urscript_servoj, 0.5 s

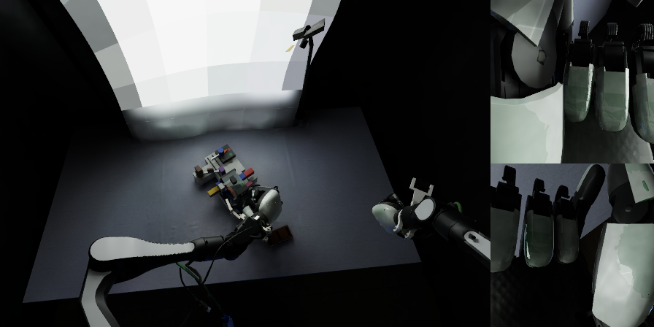R joints -64 -20 55 -113 30 -27, 321 -516 176, -27 -80 -54, -18 -50 84, 9, tips 51 91 63, 56 59 68, 21 75 0, 32 74 -16, 44 72 -32. L joints 30 -91 57 -76 -35 -161, 434 -45 86, 31 15 -94, 48 -88 2, 4, tips 37 -87 64, 38 -60 70, 15 -76 5, 31 -74 -7, 46 -73 -20. Camera 135 9 953, 45 -5 -89, -11 -99 0
servoj([-1.1202, -0.3525, 0.9531, -1.9763, 0.5150, -0.4782]) # right
rq_move(231) # right
set_thumb([0.051, 0.091, 0.063]) # right
set_index([0.056, 0.059, 0.068]) # right
set_middle([0.021, 0.075, 0.000]) # right
set_ring([0.032, 0.074, -0.016]) # right
set_little([0.044, 0.072, -0.032]) # right
servoj([0.5242, -1.5895, 0.9905, -1.3189, -0.6176, -2.8038]) # left
rq_move(244) # left
set_thumb([0.037, -0.087, 0.064]) # left
set_index([0.038, -0.060, 0.070]) # left
set_middle([0.015, -0.076, 0.005]) # left
set_ring([0.031, -0.074, -0.007]) # left
set_little([0.046, -0.073, -0.020]) # left

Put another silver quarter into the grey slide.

servoj([-1.1240, -0.3524, 0.9569, -1.9762, 0.5121, -0.4778]) # right
rq_move(235) # right
servoj([0.5480, -1.6060, 1.0115, -1.2903, -0.6234, -2.8256]) # left
rq_move(255) # left
set_middle([0.016, -0.076, 0.005]) # left
